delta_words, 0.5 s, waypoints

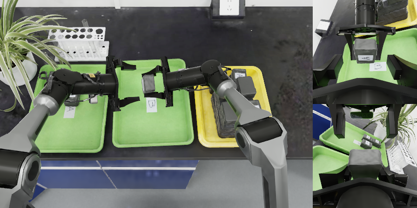R -35 748 477, -91 42 8, -12 -42 90, 53. L -76 687 444, 77 53 35, 12 43 -90, 84. Camera 896, -1 88 48, 100 1 0

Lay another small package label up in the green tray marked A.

R up 1 tipaway 0 close 41 L right 35 down 26 away 15 cw 1 tipright 1 open 1
